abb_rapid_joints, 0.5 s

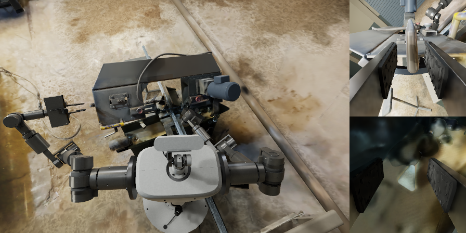R joints 134 -103 -123 -47 -32 76 75, 620 -210 476, 60 -44 -67, -60 -80 0, 48. L joints -114 -54 52 -95 -111 113 90, 430 522 920, 30 -93 -21, -72 -8 -69, 28. Camera -172 23 1875, 48 -2 -88, -4 -100 0
T_ROB_R: MoveAbsJ [134.4,-102.9,-122.9,-47.2,-31.5,75.6,75.2], vmax, fine, tool0;
T_ROB_R: g_MoveTo 47.8;
T_ROB_L: MoveAbsJ [-114.1,-53.7,52.3,-95.4,-111.2,113.3,89.7], vmax, fine, tool0;
T_ROB_L: g_MoveTo 28.5;

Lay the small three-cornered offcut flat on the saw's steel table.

T_ROB_R: MoveAbsJ [133.8,-102.3,-123.0,-47.7,-30.8,74.6,74.5], vmax, fine, tool0;
T_ROB_R: g_MoveTo 45.8;
T_ROB_L: g_MoveTo 27.1;
